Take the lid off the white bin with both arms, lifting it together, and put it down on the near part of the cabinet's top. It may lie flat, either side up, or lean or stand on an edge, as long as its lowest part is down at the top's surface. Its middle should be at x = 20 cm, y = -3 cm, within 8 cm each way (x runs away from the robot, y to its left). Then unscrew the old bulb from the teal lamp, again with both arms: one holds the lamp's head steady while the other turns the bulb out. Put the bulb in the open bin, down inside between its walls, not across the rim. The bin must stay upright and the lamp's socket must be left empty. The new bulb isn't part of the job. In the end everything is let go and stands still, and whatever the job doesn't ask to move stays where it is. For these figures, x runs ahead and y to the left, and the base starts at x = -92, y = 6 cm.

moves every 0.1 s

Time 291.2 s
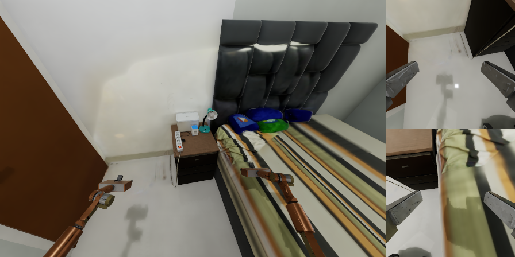C539 R602704386495575566600502505083e613654253 L382713366498575567600503500084e382654233 E500538

R493498500500497498500 L504497500499502502500
R489495501500495497500 L510493502499504503500
R477490502500490493500 L518487504499508506500
R466485503500485490500 L524482505498512508500
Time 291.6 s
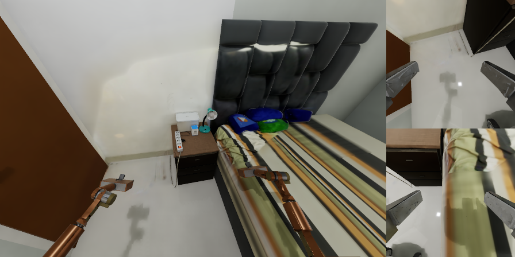C539 R595703385494576565599495515083e613654254 L386711366498576565599508494084e381654234 E500538

R455481504500481487500 L530478506497515511500e486497520
R448479505500478485500 L533474506496516513500e487497525
R445478506500477485500 L534473506496517513500
R446478506500477485500 L535473507496517513500
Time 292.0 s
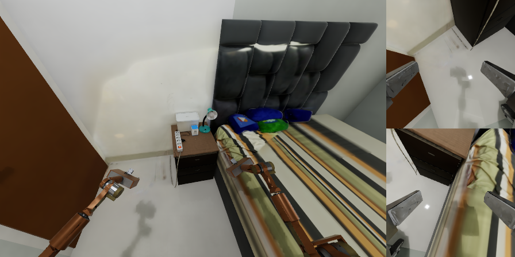C539 R569693387489578561582472550083e609653266 L400699369497580559590528466084e377653245 E500538

R446478506500477485500 L535474507496517513500
R446479506500477486500 L535473507497517513500
R445479506499477486500 L535473506497517513500
R445478506500478485500 L535473506496517513500
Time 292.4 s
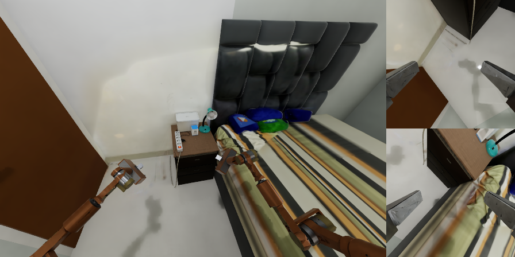C539 R545684389487581557550456575083e602648281 L414688371495584555570542443084e378651260 E500538

R444477506500477485500 L535472507496517513500
R444478506499477486500 L535472507496517513500
R444478507500478486500 L535472507496518514500
R444477506500477485500 L535472507497517513500
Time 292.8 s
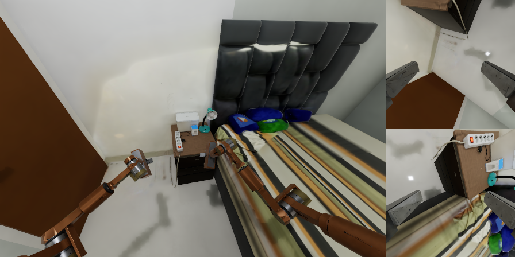C539 R524676390487584552514449585083e591641296 L427677373492586551546549426084e383647276 E500538

R451480505499480487500 L532475506497515511500
R457483505500483490500 L528479505497513510500
R470489503500488493500 L520485504498509507500
R482493502499493496500 L513490503499506504500
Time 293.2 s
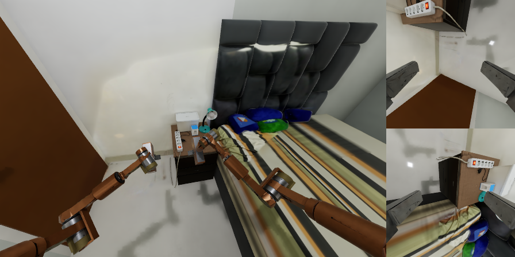C539 R504669391488587549480450584083e578630307 L438667376488586549523551417084e390641289 E500538

R492497501500497499500e489497499 L507496502500503502500
Re495502495 L504499501
L502500500
R501502500
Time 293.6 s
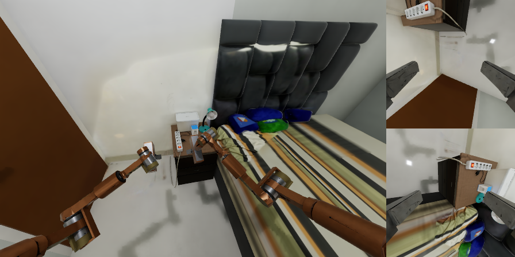C539 R502667392488586549478449583083e575629307 L439667376488586549521551416084e390641290 E500538

R501501500 L502501500
R501501500 L502501501
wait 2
B505500499
B510500498
B515500498
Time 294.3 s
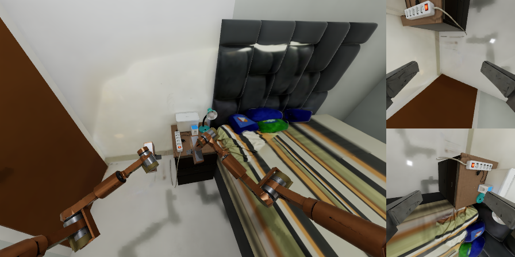C539 R502667392488586549478450584083e575630307 L439667376488586549521550416084e390641290 E500538

B518500498
B518500498
B518500499
B518501498
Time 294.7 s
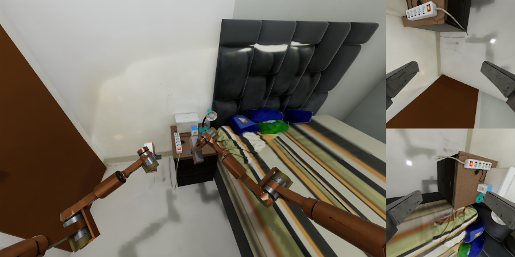C539 R502667392488586549478450584083e575630307 L439667376488586549521550416084e390641290 E500538

B518501498
B519501498
B519501499
B519501499
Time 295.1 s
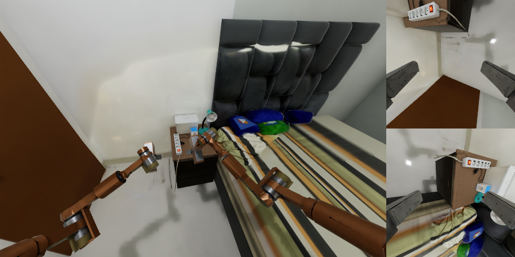C539 R502667392488586549478450584083e575630307 L439667376488586549521550416084e390641290 E500538

B519501498
B518501498
B518501498
B518501498
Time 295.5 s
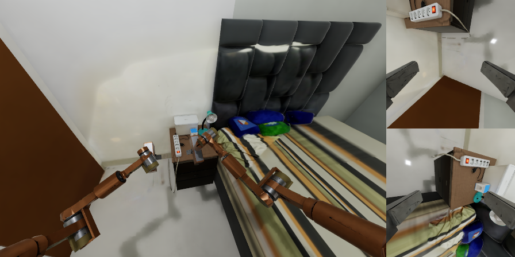C539 R502667392488586549478450584083e575630307 L439667376488586549521550416084e390641290 E500538

B518501499
B519501499
B519501498
B519501498
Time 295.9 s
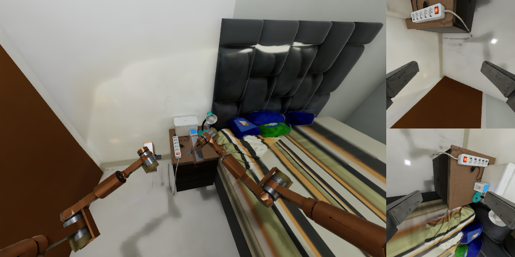C539 R502667392488586549478450584083e575630307 L439667376488586549521550416084e390641290 E500538

B518501498
B518501498
B518501499
B518501499
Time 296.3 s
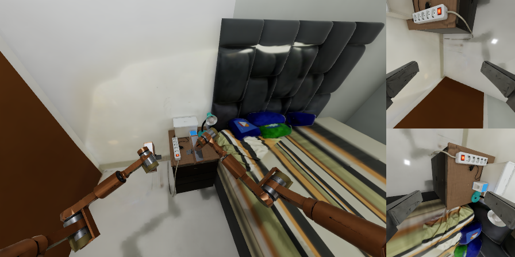C539 R502667392488586549478450584083e575630307 L439667376488586549521550416084e390641290 E500538

B519501498
B519501498
B519501498
B519501498
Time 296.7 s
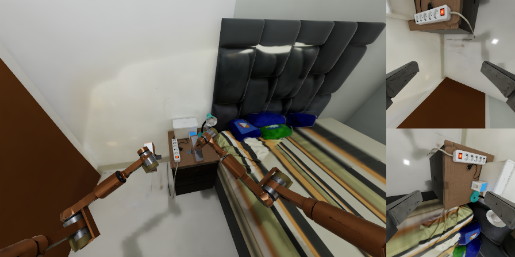C539 R502667392488586549478450584083e575630307 L439667376488586549521550416084e390641290 E500538

B518501499
B518501499
B518501499
B518501498
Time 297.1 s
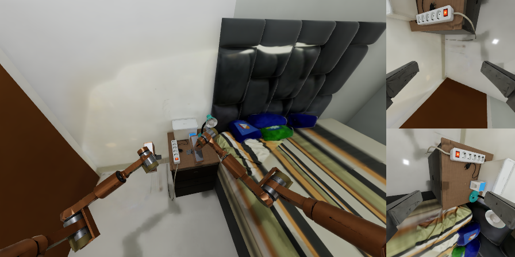C539 R502667392488586549478450584083e575630307 L439667376488586549521550416084e390641290 E500538

B518501498
B518501498
B519501498
B519501498
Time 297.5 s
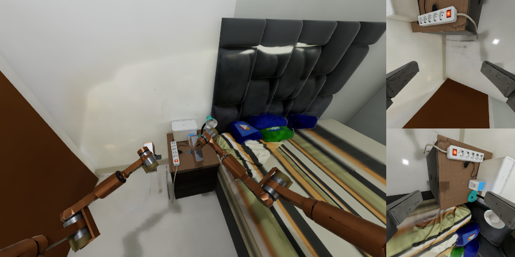C539 R502667392488586549478450584083e575630307 L439667376488586549521550416084e390641290 E500538

B519501498
B519501499
B518500499
B518500498
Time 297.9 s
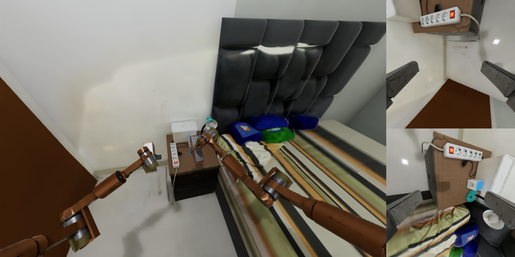C539 R502667392488586549478450584083e575630307 L439667376488586549521550416084e390641290 E500538

B518500498
B518500498
B519500499
B519500499
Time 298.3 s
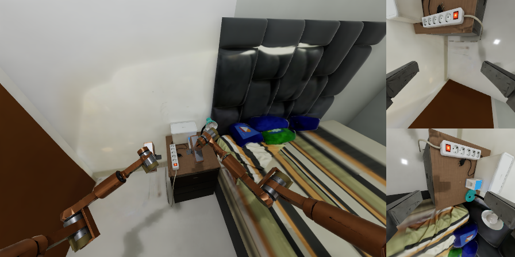C539 R502667392488586549478450584083e575630307 L439667376488586549521550416084e390641290 E500538

B519500498
B519500498
B518500498
B518500498
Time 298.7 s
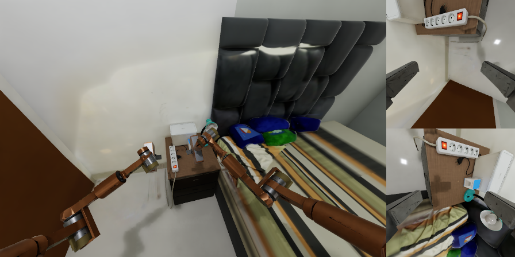C539 R502667392488586549478450584083e575630307 L439667376488586549521550416084e390641290 E500538

B518500499
B518500499
B519500498
B519500498
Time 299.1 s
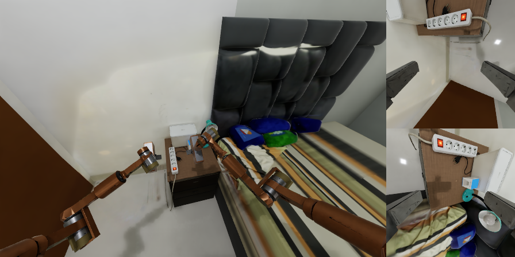C539 R502667392488586549478450584083e575630307 L439667376488586549521550416084e390641290 E500538

B519499498
B518499498
B518499499
B518499499
